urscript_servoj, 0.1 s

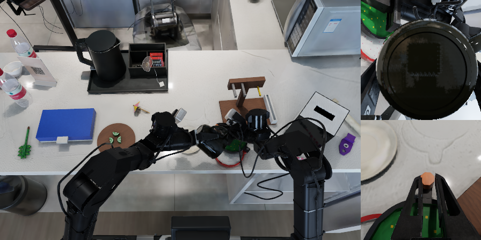R joints 14 131 -58 -37 34 -22, 453 -114 39, 48 72 -50, 82 -58 -4, 15. L joints -38 120 -65 -34 -35 -59, 348 -56 162, 24 -91 -34, -20 -39 90, 83. Camera 2 28 918, 48 1 -88, 1 -100 0
servoj([0.2506, 2.2917, -1.0198, -0.6535, 0.5963, -0.3798]) # right
rq_move(218) # right
servoj([-0.6594, 2.1028, -1.1288, -0.5913, -0.6183, -1.0241]) # left
rq_move(45) # left

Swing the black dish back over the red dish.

servoj([0.2584, 2.2973, -1.0312, -0.5767, 0.7290, -0.4865]) # right
rq_move(221) # right
servoj([-0.6235, 2.0816, -1.1265, -0.7350, -0.6930, -1.2115]) # left
rq_move(148) # left
